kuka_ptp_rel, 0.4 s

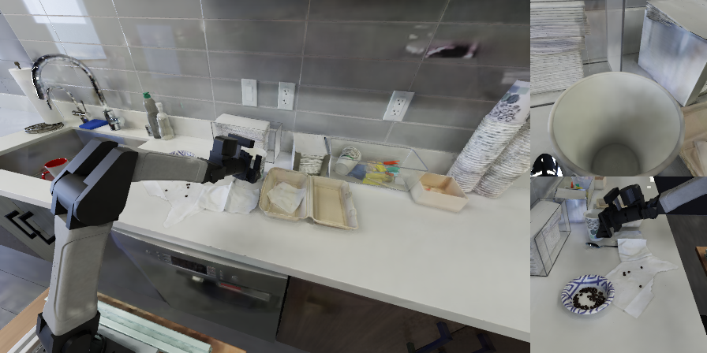R joints -14 121 87 11 2 0, 582 -146 38, 88 -24 -40, -26 -96 1, 74. Camera 22 -369 482, 76 22 -61, 30 -95 3

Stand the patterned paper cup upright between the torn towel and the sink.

PTP_REL {A1 0.08, A2 2.49, A3 3.34, A4 -1.03, A5 0.01, A6 0.14}
